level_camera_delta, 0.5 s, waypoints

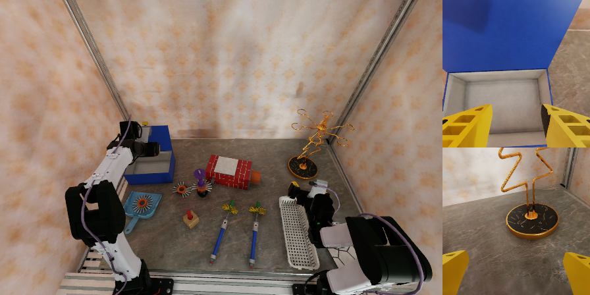R 356 715 441, 16 25 96, 97 13 -19, 93. L -335 630 594, 0 73 69, 100 -1 1, 48. Camera 823, -1 72 69, 100 1 0

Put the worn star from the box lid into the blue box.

R500500500 L534531440482511504504
